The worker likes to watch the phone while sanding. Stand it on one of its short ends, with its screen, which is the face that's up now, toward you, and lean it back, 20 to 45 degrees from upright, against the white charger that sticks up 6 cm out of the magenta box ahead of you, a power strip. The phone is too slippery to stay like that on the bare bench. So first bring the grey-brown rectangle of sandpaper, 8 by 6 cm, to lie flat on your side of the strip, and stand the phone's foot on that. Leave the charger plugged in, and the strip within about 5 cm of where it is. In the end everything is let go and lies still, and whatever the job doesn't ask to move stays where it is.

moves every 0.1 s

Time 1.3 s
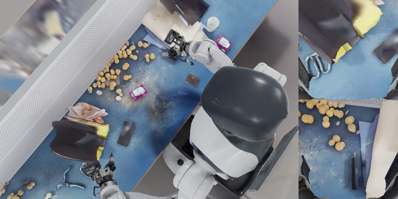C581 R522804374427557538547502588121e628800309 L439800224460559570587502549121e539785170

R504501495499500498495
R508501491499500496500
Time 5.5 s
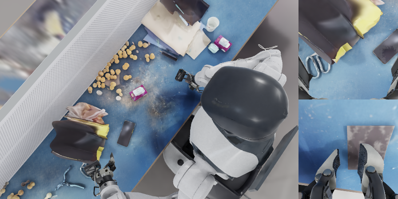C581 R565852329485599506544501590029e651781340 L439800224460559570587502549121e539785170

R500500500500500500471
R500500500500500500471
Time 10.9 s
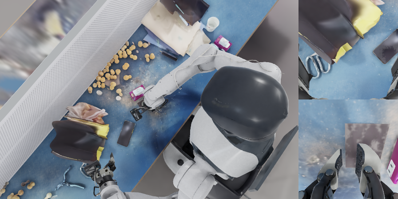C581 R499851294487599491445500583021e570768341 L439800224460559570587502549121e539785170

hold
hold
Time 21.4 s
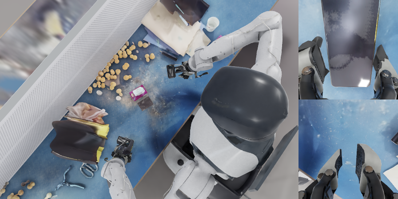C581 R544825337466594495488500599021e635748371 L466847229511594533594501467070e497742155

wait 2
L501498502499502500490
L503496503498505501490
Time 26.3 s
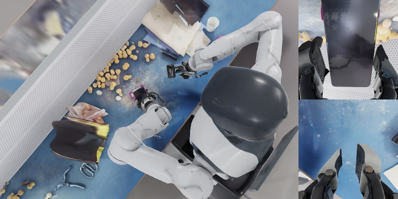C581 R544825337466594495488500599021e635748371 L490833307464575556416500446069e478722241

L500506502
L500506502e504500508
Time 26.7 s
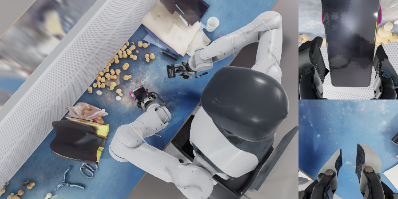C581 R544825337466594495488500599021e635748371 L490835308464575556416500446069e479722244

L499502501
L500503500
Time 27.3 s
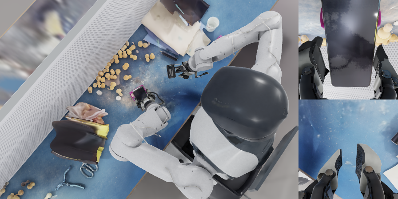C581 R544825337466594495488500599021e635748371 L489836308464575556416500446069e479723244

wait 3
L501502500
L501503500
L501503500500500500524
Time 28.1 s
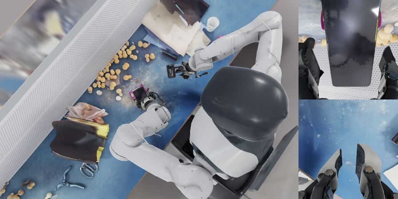C581 R544825337466594495488500599021e635748371 L490836308464574556416500446089e479724244

L500501499500500500505
hold
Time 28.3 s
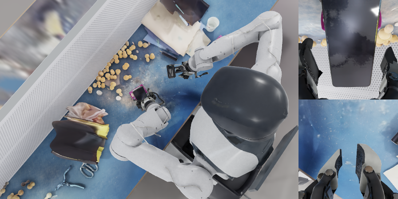C581 R544825337466594495488500599021e635748371 L490836308464574556416500446092e479724244

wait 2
L503498494
L506497489
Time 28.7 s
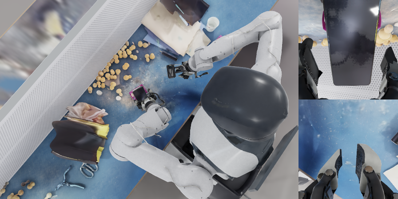C581 R544825337466594495488500599021e635748371 L491836307464574556416500446092e479724244

L511493478
L516490470
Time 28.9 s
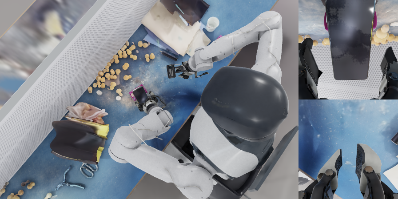C581 R544825337466594495488500599021e635748371 L493834302463574557416500446092e478724242

L517491469
L516491472e498494496
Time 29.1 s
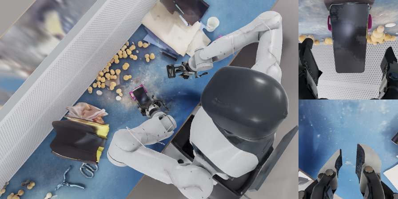C581 R544825337466594495488500599021e635748371 L497832296464574556416500446092e477723239

L510494481e501492502
L507496489
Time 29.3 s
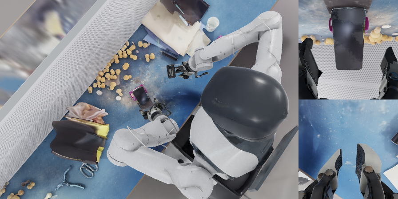C581 R544825337466594495488500599021e635748371 L499831293464574556416500446092e477722240

L503498495
L501499498
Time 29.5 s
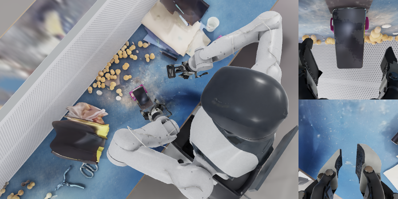C581 R544825337466594495488500599021e635748371 L499831292464574556416500446092e477722240

hold
hold
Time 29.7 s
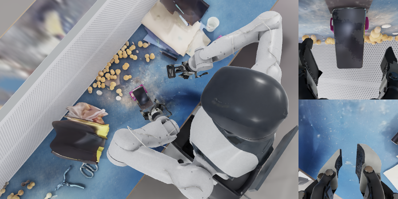C581 R544825337466594495488500599021e635748371 L499831292464574556416500446092e477722240

hold
hold
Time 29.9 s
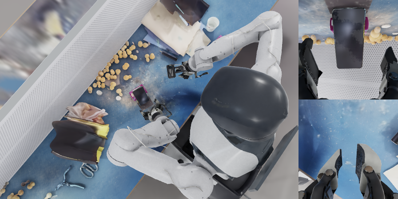C581 R544825337466594495488500599021e635748371 L499831292464574556416500446092e477722240

hold
hold
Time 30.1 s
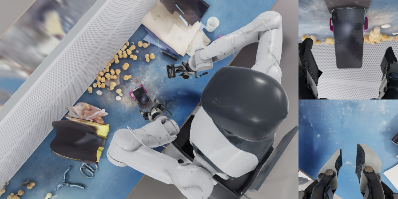C581 R544825337466594495488500599021e635748371 L499831292464574556416500446092e477722240

hold
hold
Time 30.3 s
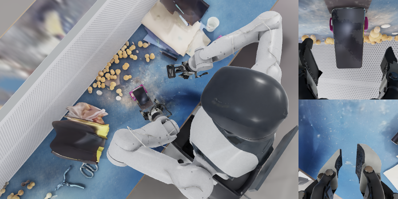C581 R544825337466594495488500599021e635748371 L499831292464574556416500446092e477722240

hold
hold
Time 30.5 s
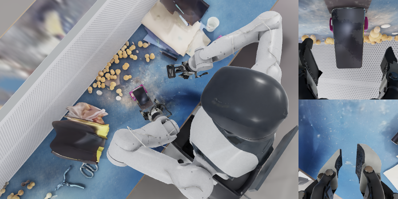C581 R544825337466594495488500599021e635748371 L499831292464574556416500446092e477722240

hold
hold
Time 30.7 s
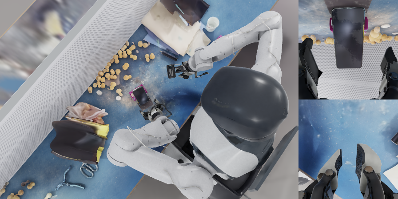C581 R544825337466594495488500599021e635748371 L499831292464574556416500446092e477722240

done
